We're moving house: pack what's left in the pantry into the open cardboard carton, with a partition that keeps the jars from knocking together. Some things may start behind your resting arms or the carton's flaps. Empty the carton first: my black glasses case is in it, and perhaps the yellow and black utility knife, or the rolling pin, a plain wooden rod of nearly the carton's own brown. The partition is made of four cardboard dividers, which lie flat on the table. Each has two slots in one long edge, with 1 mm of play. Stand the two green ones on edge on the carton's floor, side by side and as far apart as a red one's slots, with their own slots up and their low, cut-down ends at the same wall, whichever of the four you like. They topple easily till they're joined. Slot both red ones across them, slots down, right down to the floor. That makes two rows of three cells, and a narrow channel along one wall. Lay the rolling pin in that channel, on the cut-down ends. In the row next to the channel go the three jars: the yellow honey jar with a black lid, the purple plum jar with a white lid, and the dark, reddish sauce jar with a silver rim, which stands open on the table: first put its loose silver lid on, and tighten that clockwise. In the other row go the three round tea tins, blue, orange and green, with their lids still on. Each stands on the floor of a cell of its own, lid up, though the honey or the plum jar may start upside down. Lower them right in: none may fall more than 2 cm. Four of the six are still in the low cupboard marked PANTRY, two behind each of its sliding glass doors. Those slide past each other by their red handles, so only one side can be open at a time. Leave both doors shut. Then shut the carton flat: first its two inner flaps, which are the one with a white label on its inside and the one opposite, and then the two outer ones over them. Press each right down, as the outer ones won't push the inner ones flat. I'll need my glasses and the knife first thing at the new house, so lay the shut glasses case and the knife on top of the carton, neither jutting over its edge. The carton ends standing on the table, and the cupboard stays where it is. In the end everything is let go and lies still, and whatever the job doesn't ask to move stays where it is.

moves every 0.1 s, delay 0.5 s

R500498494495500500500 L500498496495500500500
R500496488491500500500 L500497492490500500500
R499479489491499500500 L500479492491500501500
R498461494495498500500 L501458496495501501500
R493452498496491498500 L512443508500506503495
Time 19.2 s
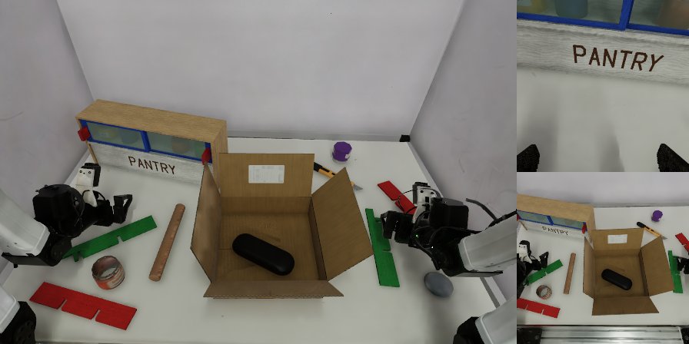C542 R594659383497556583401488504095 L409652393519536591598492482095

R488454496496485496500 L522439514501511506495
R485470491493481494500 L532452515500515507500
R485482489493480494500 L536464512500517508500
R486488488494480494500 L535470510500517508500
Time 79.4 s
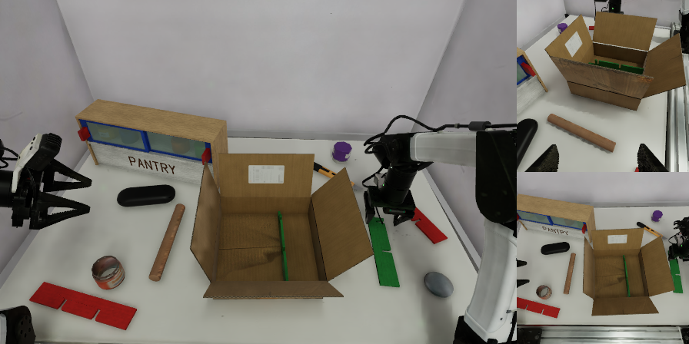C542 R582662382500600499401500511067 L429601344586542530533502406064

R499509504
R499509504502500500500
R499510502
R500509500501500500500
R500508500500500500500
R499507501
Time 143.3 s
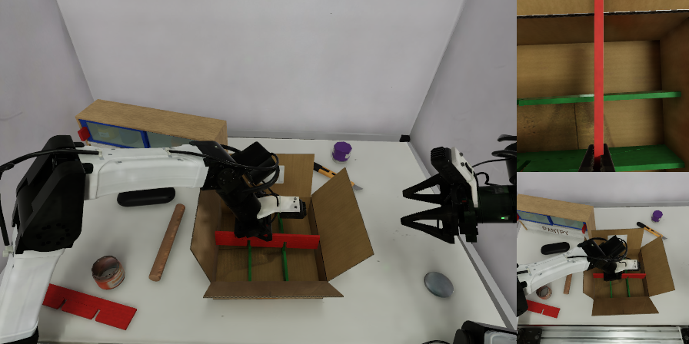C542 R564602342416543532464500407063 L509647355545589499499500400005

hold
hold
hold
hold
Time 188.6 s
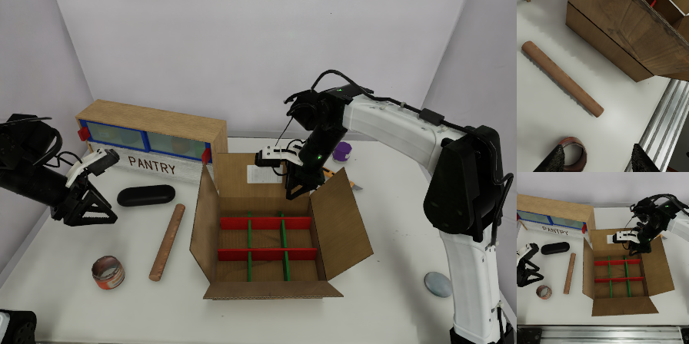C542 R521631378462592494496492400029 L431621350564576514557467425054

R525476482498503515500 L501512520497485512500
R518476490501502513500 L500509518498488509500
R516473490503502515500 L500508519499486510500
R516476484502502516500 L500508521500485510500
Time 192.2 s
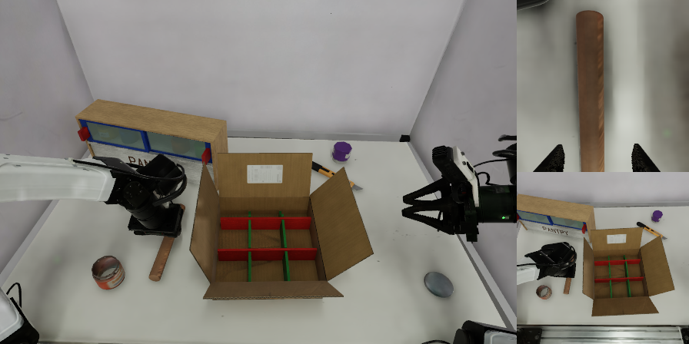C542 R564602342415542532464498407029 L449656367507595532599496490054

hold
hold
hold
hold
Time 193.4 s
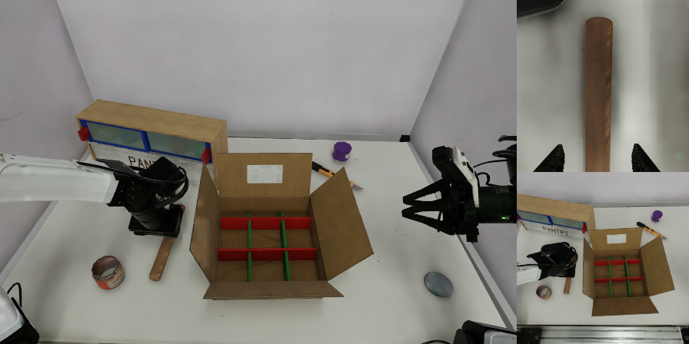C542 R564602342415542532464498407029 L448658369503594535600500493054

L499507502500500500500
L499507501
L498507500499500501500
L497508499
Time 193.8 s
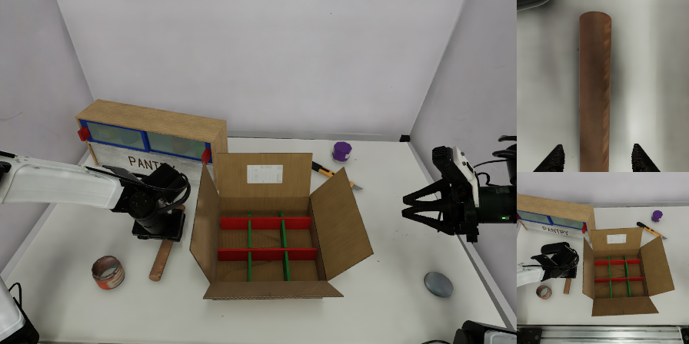C542 R564602342415542532464498407029 L449662370504593536600499493054

L498506499
L498503500
hold
hold
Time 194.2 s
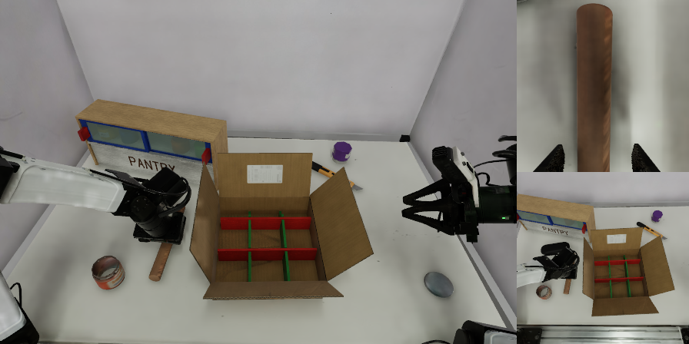C542 R564602342415542532464498407029 L449665370504593536600499493054

hold
L499500501500500500460
L499500501500500500460
L499500501500500500472
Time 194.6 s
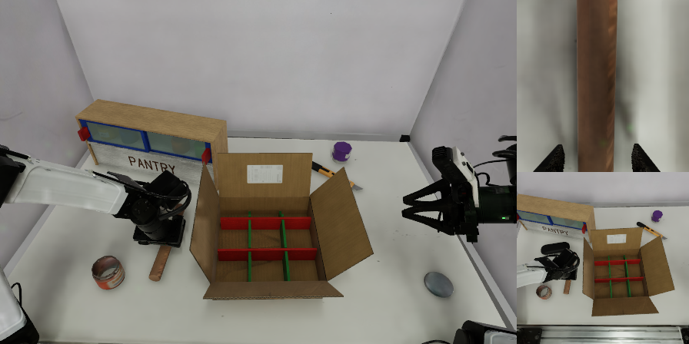C542 R565602342415543532464498407029 L448666369503594535600500493054

L499500500500500500487
L499500500500500500487
L499500500500500500487
hold
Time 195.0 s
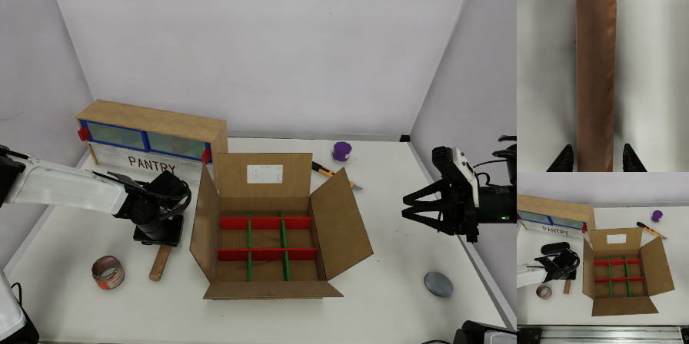C542 R565602342415543532463498407029 L448666369503594535600500493025

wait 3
L495486495497500502490
L490472490495500505490
L487454493496501507490
L486438500499502507490
L490424516506504506490
L491418525510506507490
L498417529513510507490
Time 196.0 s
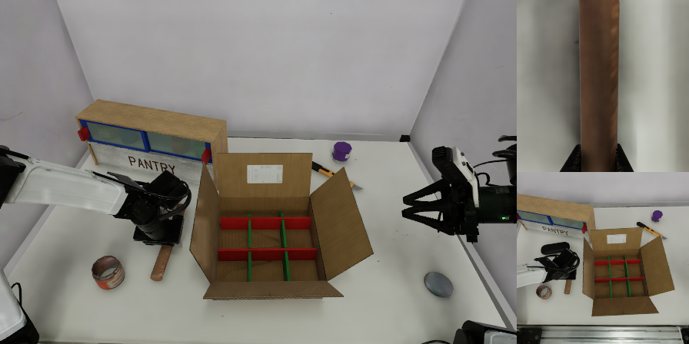C542 R565602342415543532463498407029 L448666369502594534600501493025

L504417530514513506490
L514417529516517504490
L521417529517519502490
L530420527517522500490
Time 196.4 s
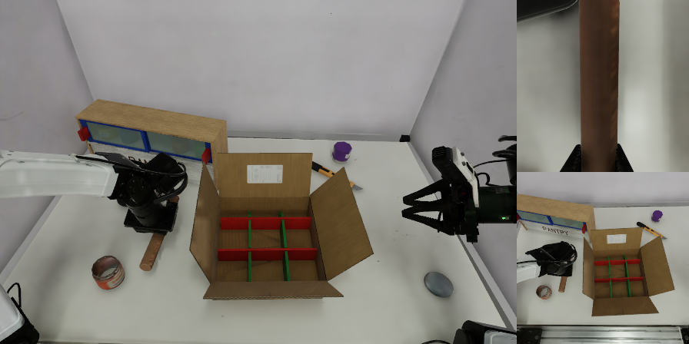C542 R565602342415543532463498407029 L445653370497594533600506492025

L538425525517524499490
L546435521515527500490
L552445517514528500490
L558454510512530500490
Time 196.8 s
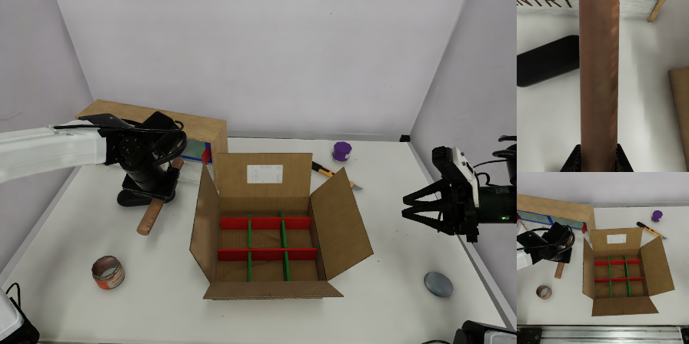C542 R565602342415543532463498407029 L449629381500588547598510480025

L561456506512531499490
L560459503511531499490
L559461500511530499490
L547469498509525499490
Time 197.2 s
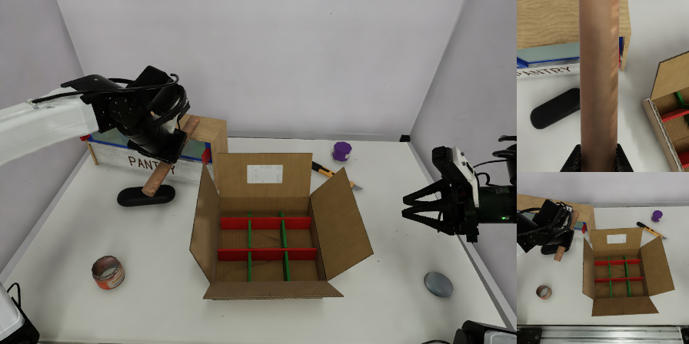C542 R565602342415543532463498407029 L457610388510580559593513466025

L547474495509525499490
L550477493509527500490
L544478494508522499490
L548483492507524499490
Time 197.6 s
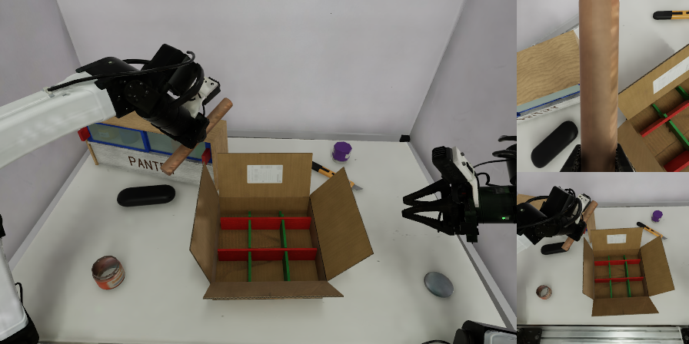C542 R565602342415543532463498407029 L472601392524575562582518445025

L549490489506526501490
L541489490506522500490
L541499488504522501490
L539507486502522503490
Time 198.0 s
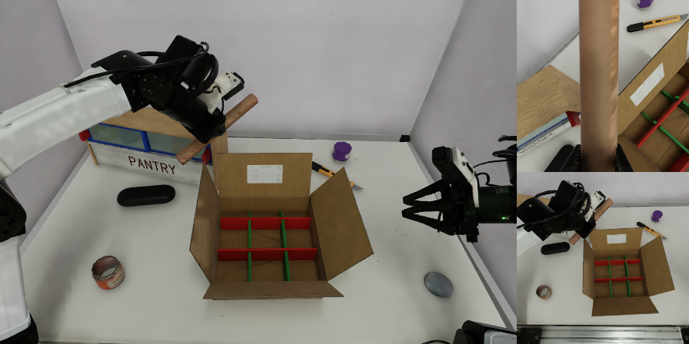C542 R565602342415543532463498407029 L484598393536572559567525430025

L537505488502521502490
L536513488501521504490
L532519486499520505490
L530520485498519505490
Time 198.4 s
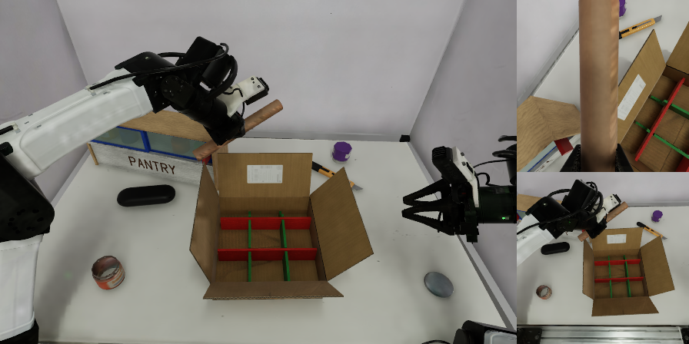C542 R565602342415543532463498407029 L493600392541573555554529421025

L527524485497518505490
L524527484496517505490
L521527485496516505490
L519528486496515505490
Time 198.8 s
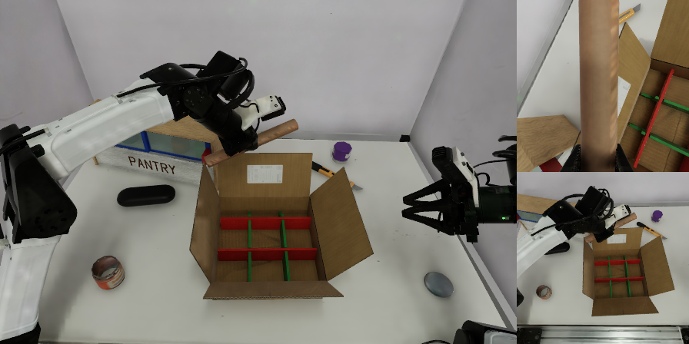C542 R565602342415543532463498407029 L500609390543578546537531413025

L518529486495514505490
L517523486496513503490
L517522487496512502490
L516519489497511501490
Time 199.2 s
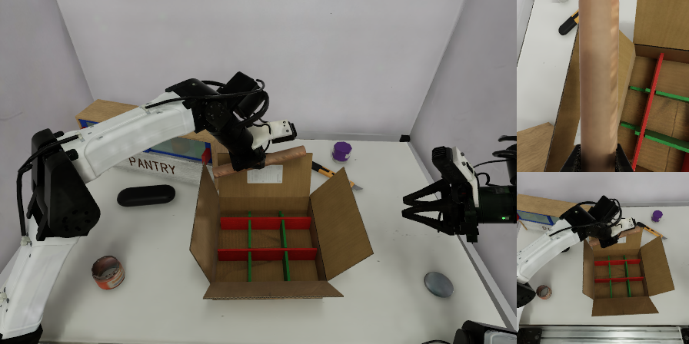C542 R565602342415543532463498407029 L504621389540584538525530408025

L516514490497509499490
L515514492498508498490
L516511493499507497490
L516510494500506496490
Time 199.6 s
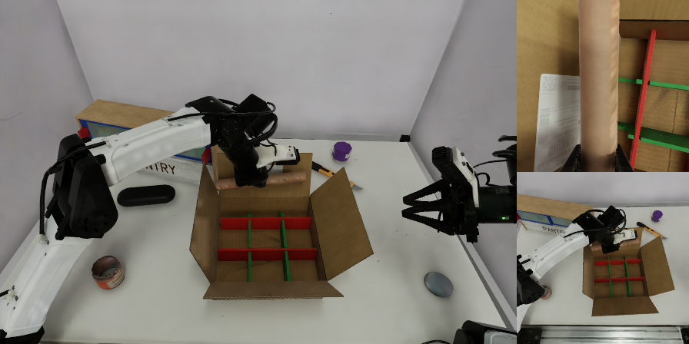C542 R565602342415543532463498407029 L505635387533590529513526404025

L516507494500505495490
L515507494499505495490
L514505493499505496490
L514502494499505495490
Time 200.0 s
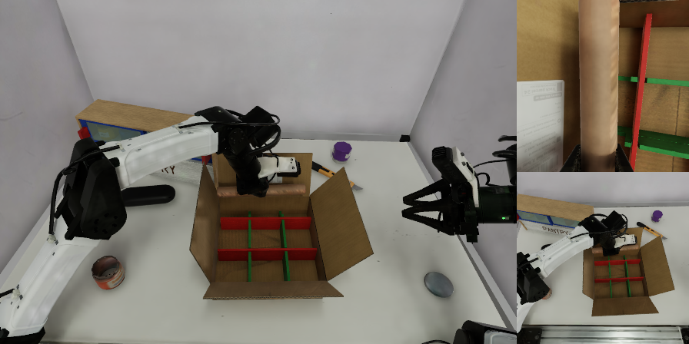C542 R565602342415543532463498407029 L505641387531592525509524403025

L513504493499504496490
L511507492498504497490
L512505492498504497490
L512501493499504496490
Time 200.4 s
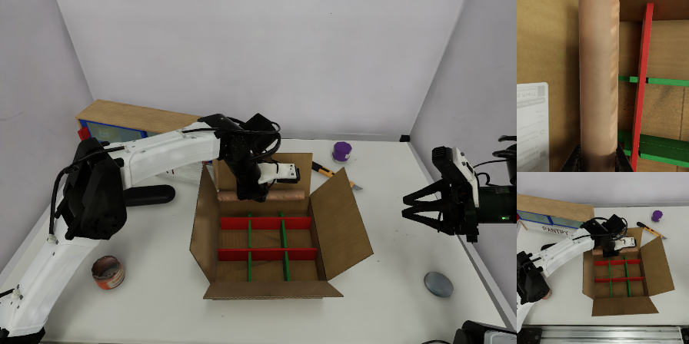C542 R565602342415543532463498407029 L505646387531592525508524403025

L513500493499504496490
L513499493499504496490
L513496493499504496490
L512496493499504496490
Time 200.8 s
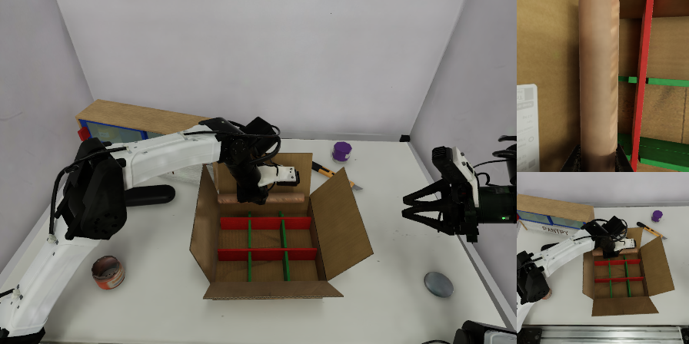C542 R565602342415543532463498407029 L505648387530592524508523403025

L512496493499504496490
L511496494499504496490
L510497495500503497490
L507497496500502498490
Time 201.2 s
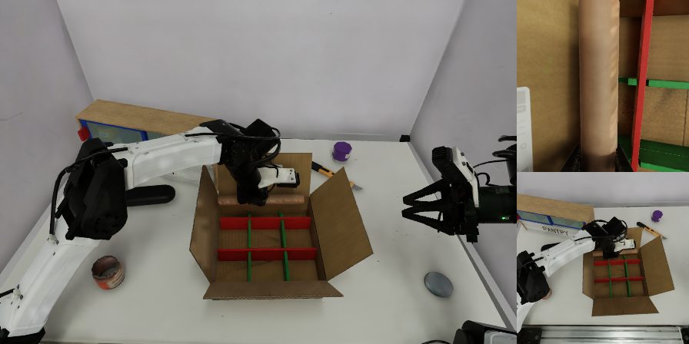C542 R565602342415543532463498407029 L505649387530592524508523403025

L504498499
L501498501
L500498502
L499498503
